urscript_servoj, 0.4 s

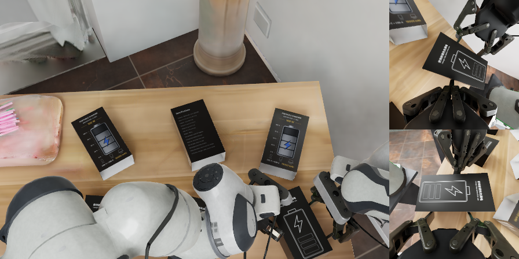R joints 72 -30 -98 -156 -18 139 -116, 316 -328 63, -18 40 -90, 93 36 -3, 88. L joints -42 21 -18 -131 -63 164 47, 290 -212 72, -10 -50 -86, -68 -59 43, 0. Camera -31 -9 1274, 46 -1 -89, -2 -100 0
servoj([1.2628, -0.5189, -1.7126, -2.7236, -0.3200, 2.4229, -2.0274]) # right
rq_move(0) # right
servoj([-0.7357, 0.3715, -0.3171, -2.2816, -1.1078, 2.8644, 0.8275]) # left
rq_move(255) # left

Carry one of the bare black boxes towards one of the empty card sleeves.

servoj([1.1990, -0.5921, -1.6605, -2.7812, -0.2176, 2.4433, -1.9759]) # right
servoj([-0.7715, 0.2975, -0.2463, -2.3122, -0.9219, 2.8048, 0.7075]) # left
rq_move(254) # left
